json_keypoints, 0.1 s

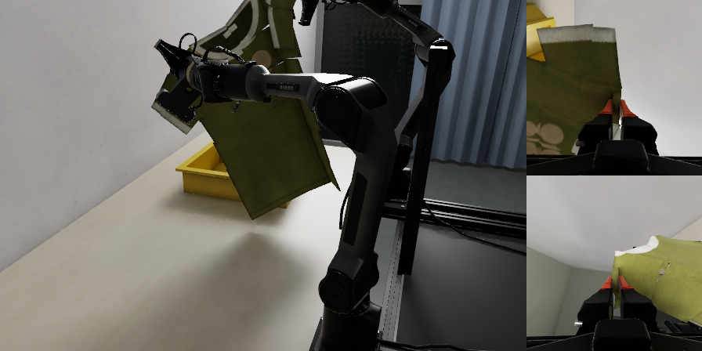R 243 -64 573, 56 83 -1, 14 -11 -98, 12. L 424 63 417, 72 -70 -5, 54 51 67, 12. Camera -83 925 596, 32 -86 -40, -94 -35 1
{"right": {"points": [175.1, -162.6, 573.7, 240.6, -61.8, 588.1, 245.1, -65.2, 557.1]}, "left": {"points": [338.3, 146.6, 422.9, 432.7, 71.0, 427.5, 415.6, 54.9, 406.4]}}

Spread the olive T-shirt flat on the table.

{"right": {"points": [175.1, -162.6, 573.6, 241.5, -62.5, 582.3, 244.3, -64.6, 562.6]}, "left": {"points": [337.4, 146.4, 426.2, 428.3, 67.4, 428.6, 417.5, 57.1, 415.3]}}
